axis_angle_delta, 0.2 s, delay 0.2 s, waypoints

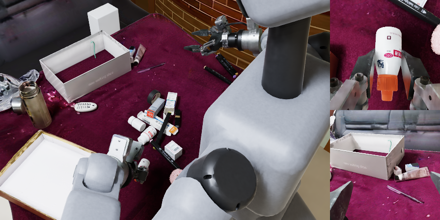R 417 -320 205, 92 28 -26, 29 -96 1, 88. L 267 120 76, 17 -60 -78, -96 -29 1, 27. Camera -109 495 899, 41 -53 -74, -79 -61 0

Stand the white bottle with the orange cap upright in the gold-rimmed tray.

left position: 1.2 0.7 0.6; rotation: 0.73 -0.38 -0.57 4.6; gripper: 0.0
